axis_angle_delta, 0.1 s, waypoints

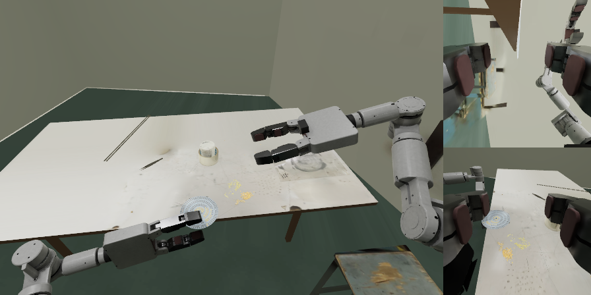R 613 -112 226, 3 94 -34, 100 -3 0, 101. L 459 83 1, 31 -95 0, 0 0 100, 100. Base. Camera 59 2 659, 79 0 -62, 0 -100 -1

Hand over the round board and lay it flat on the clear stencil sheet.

right position: 0.0 0.1 0.0; rotation: -0.02 -0.52 -0.85 0.3
left position: 0.1 0.0 0.0; rotation: 0.69 0.71 0.15 0.4; gripper: 6.0
